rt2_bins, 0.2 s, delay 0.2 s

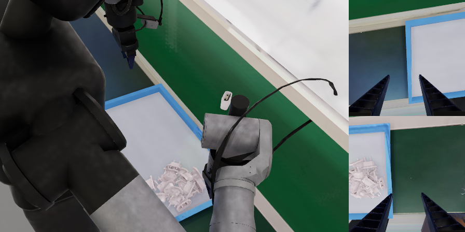R 269 -259 142, 6 4 -100, -2 -100 -4, 58. L 310 302 169, 7 -2 -100, -12 -99 1, 59. Camera -44 -566 955, 34 56 -75, 85 -52 0

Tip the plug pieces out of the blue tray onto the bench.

0 130 135 123 126 143 123 150 124 127 120 132 143 129 150
